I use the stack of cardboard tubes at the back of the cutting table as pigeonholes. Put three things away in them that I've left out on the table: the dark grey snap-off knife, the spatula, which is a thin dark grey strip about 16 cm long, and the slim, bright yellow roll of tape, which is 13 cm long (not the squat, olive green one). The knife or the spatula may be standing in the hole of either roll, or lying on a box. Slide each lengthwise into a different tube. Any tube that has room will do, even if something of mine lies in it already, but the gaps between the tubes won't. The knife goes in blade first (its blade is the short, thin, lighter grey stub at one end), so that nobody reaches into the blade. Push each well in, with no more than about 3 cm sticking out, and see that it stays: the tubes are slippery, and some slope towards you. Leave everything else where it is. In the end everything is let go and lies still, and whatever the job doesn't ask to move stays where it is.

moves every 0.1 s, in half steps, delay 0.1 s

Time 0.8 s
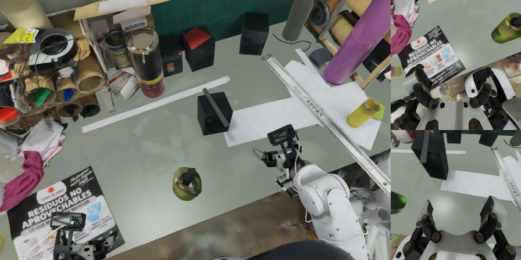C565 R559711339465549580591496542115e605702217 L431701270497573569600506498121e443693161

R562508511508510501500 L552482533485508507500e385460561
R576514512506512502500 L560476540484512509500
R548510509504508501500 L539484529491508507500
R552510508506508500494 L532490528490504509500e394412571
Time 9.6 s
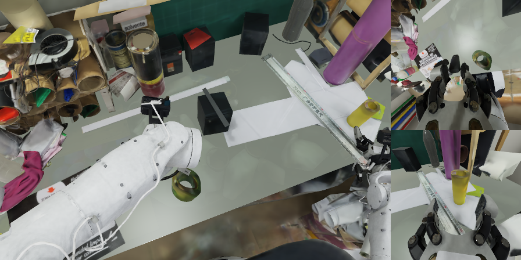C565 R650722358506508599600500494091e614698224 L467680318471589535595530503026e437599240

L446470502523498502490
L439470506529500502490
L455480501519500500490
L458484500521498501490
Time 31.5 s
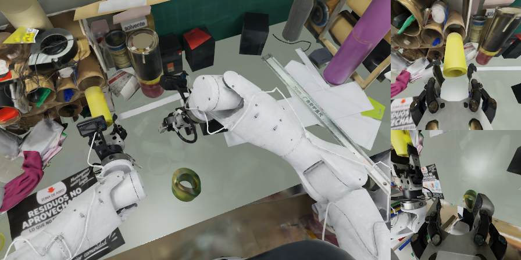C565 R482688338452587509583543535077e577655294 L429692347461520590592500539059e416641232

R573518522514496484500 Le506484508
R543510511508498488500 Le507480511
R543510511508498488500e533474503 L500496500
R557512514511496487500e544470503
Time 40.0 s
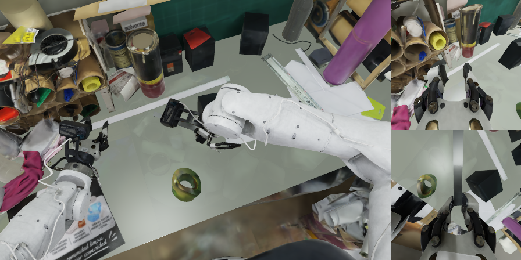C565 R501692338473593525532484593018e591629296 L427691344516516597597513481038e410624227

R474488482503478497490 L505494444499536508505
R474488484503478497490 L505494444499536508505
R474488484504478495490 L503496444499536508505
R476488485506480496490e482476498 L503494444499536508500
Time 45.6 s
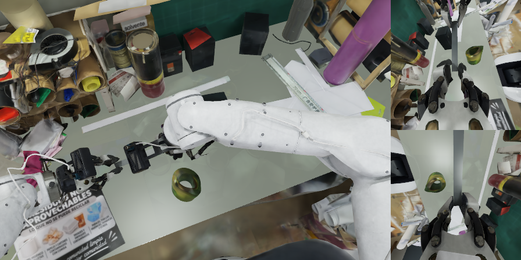C565 R479682321470594514461474589020e574618295 L449685310583534544536526411014e406615218

R500500500500500500527
R501500503500500500509
hold
hold
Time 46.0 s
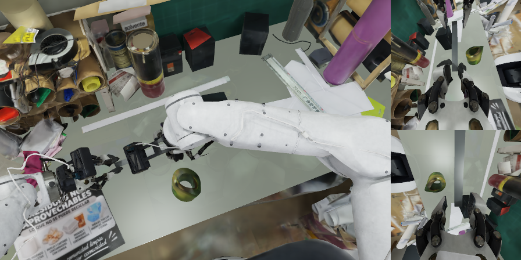C565 R479683321471595514461474589050e574618295 L449685310583534544536526411014e406616218

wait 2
R522480499500500500509 L478516503501492498490
R544462496500500500509 L458532504499484496490
R562468505502500501527 L455532507498474495490
R569486508502500501522 L466524511498470495490
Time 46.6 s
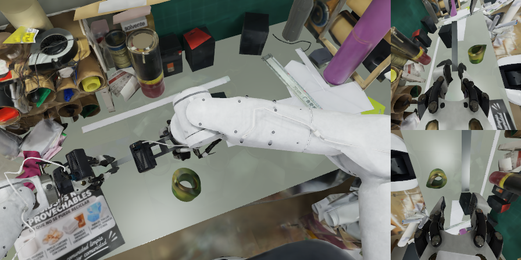C565 R485679321471595514461475589062e579617295 L444688311580533550544526414014e405617217

R559498506500500500514 L480512508499478496490
R559498506500500500523 L482510509499478496490
R568498507500500500521 L479512512498472495490
R559498508500500500513 L483510507498476495490e485510471
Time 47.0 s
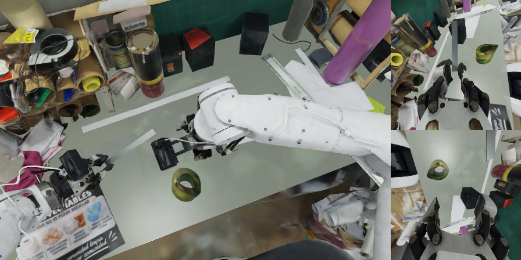C565 R497678322471595514461475588092e590616294 L440690314571531564559524423014e403619213

R528500504 L480508510498474495490e485514469
R508500501 L475508517498466493490
Re502486494 L474512514498464493490
Re502484494 L476512513499464491490
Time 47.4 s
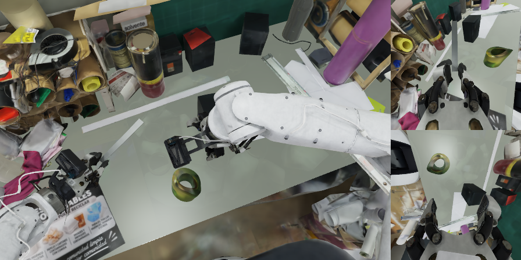C565 R503678323471595514461475589099e596617293 L435692317556529577575520438014e400620208

L474514514499464491490
L476516515496464492490
L474516514496464492490
L476514513498464493490e495524490
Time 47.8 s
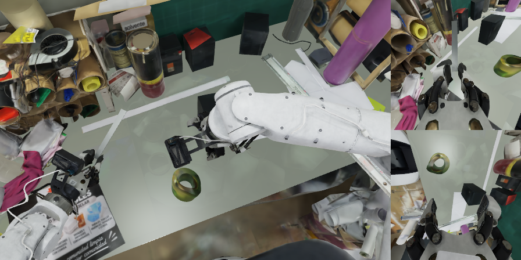C565 R503678323471595514461474588099e596615293 L429694320535528589590515460014e399622206

L474514512498464493490e496526494
L476514515497464490490
L476514515496464492490
L480516514498464493490
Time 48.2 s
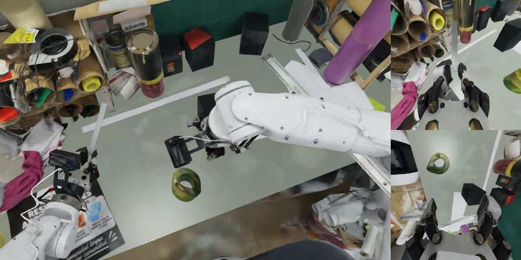C565 R503678323471595514461474588099e596615293 L423696324511527596598510485014e399626206

L480516514498464493490
L479516516498466493490
L480512514498468493490e507532517
Re499490496 L481512512498472493490e506532513
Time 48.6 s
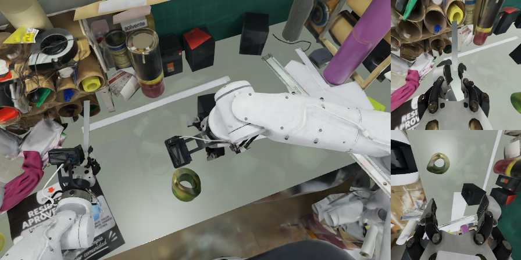C565 R503678323471595514461474588099e596615293 L418699327488528595599506511014e400630210

Re499488496 L484512509498478493490
L492508506499488497490
L490506503501490498490
L488506504499486497490
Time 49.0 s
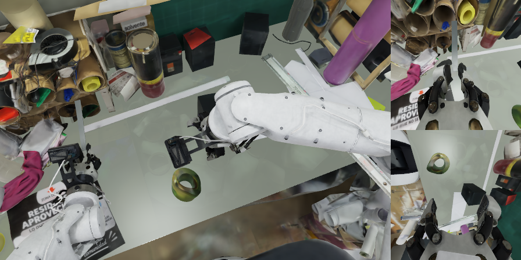C565 R503678323471595514461474588099e596614292 L415700328476530593597503524014e401634212

L487508506499486497490
L491506507499488497490
L488508504499486497490
L490504503501488498490
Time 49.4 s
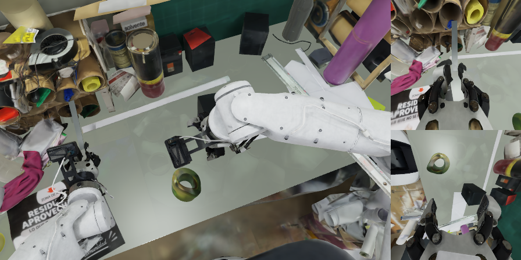C565 R503678323471595514461474588099e596614292 L413701330468531590594501533014e403636215

L493504502500494500490
L496504501
L496504499
L496504499
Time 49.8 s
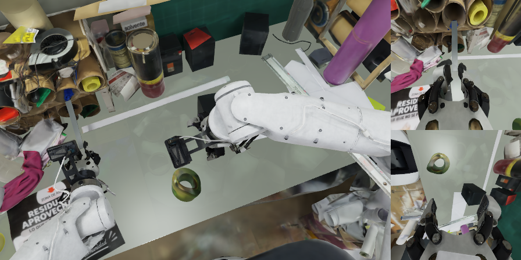C565 R503678323471595514461474588099e596613292 L412701330465531589593501536014e403637216

L496504499
L496504499
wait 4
L494498517494500498490
L489498536489498496490
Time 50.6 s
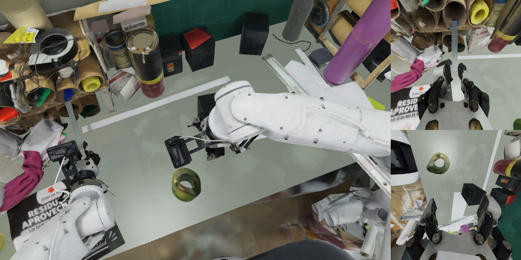C565 R503678323471595514461474588099e596613292 L412702330465532588593501537014e404637217

L479486558494500498490
L473484569
L477488547
L479488546
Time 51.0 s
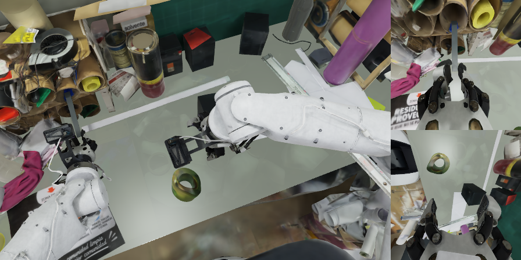C565 R503678323471595514461474588099e596613292 L408701341466537587593500537014e407636223

L475490557
L479488548
L477488547
L479490554
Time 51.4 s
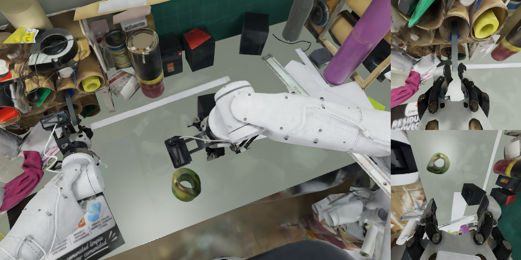C565 R503678323471595514461474588099e596613292 L405700350466537587593500537014e412636228

L479492546
L483496536
L484500533
L487500531
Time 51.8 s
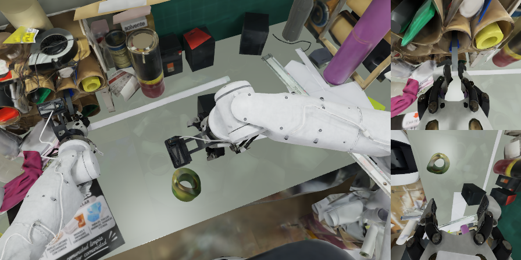C565 R503678323471595514461474588099e596613292 L401699359466536587593500537014e417638234

L488500521
L491502518
L493504514
L495504513
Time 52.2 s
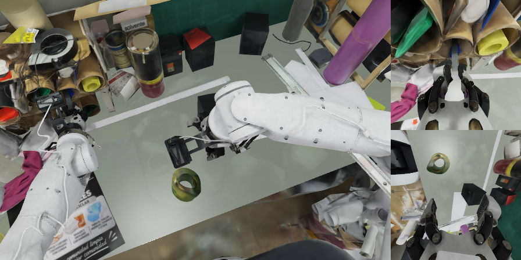C565 R503678323471595514461474588099e596613292 L399699363465536587593501537014e421640237

L496502511
L496500511
L496502511
L494502511
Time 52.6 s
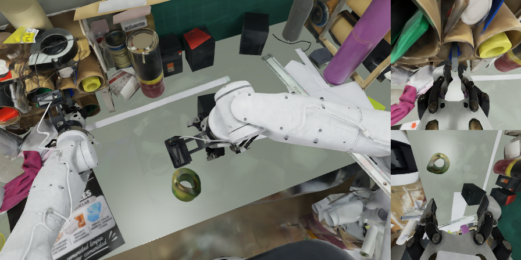C565 R503678323471595514461474588099e596613292 L398700365465536587593501537014e424641239

L497502508
L497500501500498500520
L498500499500500500520
L500502500500500500517
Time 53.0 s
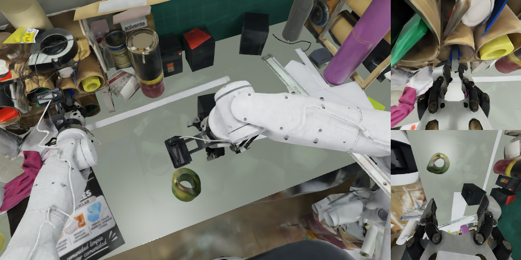C565 R503678323471595514461474588099e596613292 L398700367465536587593501537023e425642240

hold
hold
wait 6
L510500472
L521502446
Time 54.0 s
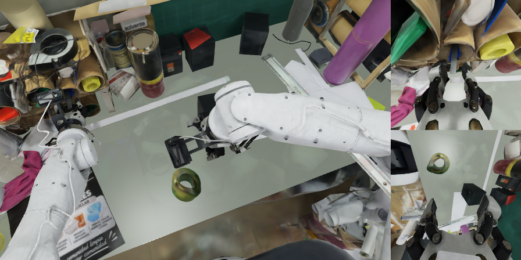C565 R503678323471595514461474588099e596613292 L398700366465536586593501537033e424642240

L516500461499502497468
L510498489499502497468
L502496501500500500480
hold
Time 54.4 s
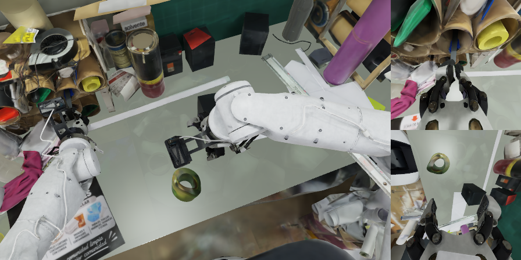C565 R503678323471595514461474588099e596613292 L400701360465536586593501537000e419639236

hold
hold
L494498517
L488498534
L481502540
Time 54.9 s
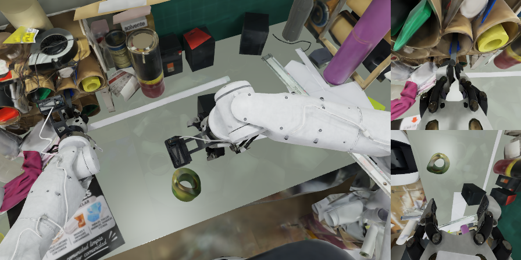C565 R503678323471595514461474588099e596613292 L400700362465536586593501537000e420640237

L480504539
L496504494
L516504448
L517504451
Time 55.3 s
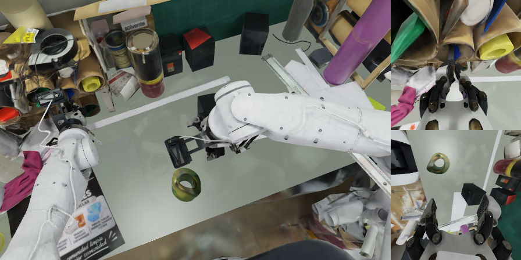C565 R503678323471595514461474588099e596613292 L398701365464536586593501538000e424642239

L524500457501502498528e456492461
L521498452500502500528e457496459
L520502450499502497521
L514502471
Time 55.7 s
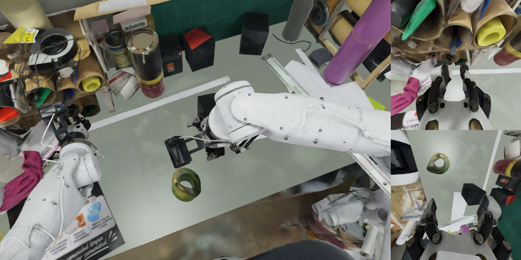C565 R503678323471595514461474588099e596613292 L402701355465536586593501537026e415639232

L511498481501500498540
L510496478502500501540
L509498476500500500530
L507498481500500500511
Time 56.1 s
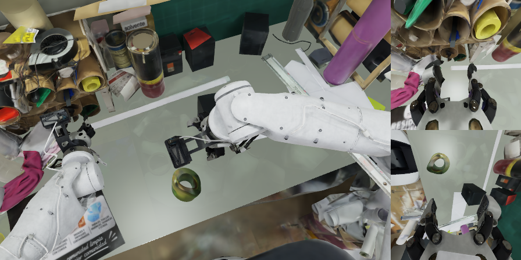C565 R503678323471595514461474588099e596613292 L405701350465537586593501537063e411638228

L505498485
L505500487
L502500488
L501500490
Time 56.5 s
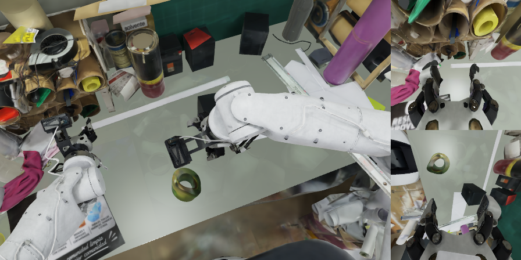C565 R503678323471595514461474588099e596613292 L406701347465537586593501537069e410638226

L501498490
L503498491
L500498494
hold
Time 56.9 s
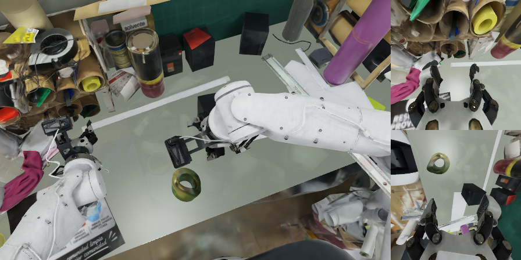C565 R503678323471595514461474588099e596613292 L407701345466537586593501537069e409638224

hold
hold
hold
hold
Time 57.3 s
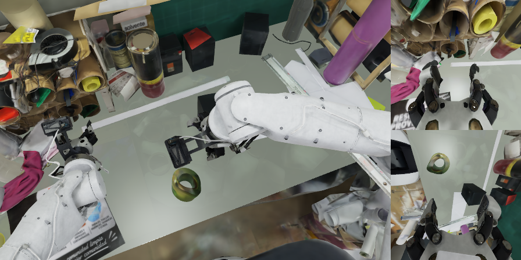C565 R503678323471595514461474588099e596613292 L406701345465536586593501537069e408638224

hold
hold
hold
hold
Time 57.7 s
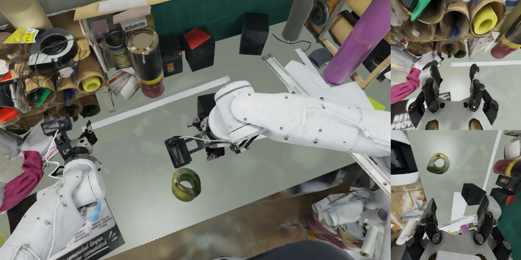C565 R503678323471595514461474588099e596613292 L406701345465536586593501537069e408637224

hold
hold
hold
hold
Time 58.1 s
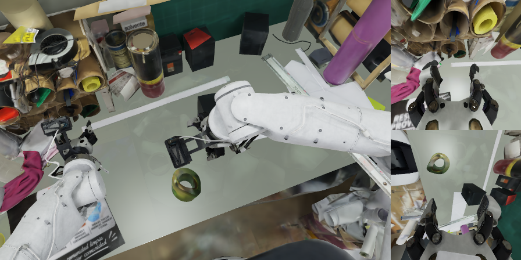C565 R503678323471595514461474588099e596613292 L406701345465536586593501537069e408637224

hold
hold
hold
hold
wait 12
done
